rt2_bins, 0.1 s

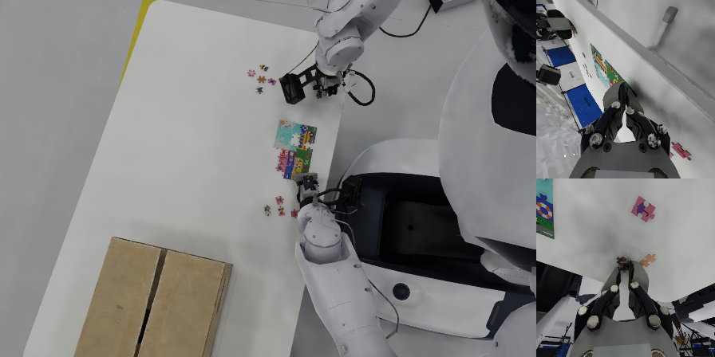R 241 -283 15, -2 1 -100, 43 -90 -2, 12. L 260 -45 11, 19 -75 -64, -15 62 -77, 0. Camera 310 204 968, 4 -23 -97, -99 -16 0

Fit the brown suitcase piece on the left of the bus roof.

0 128 128 132 128 128 128 235 128 128 128 128 128 128 255
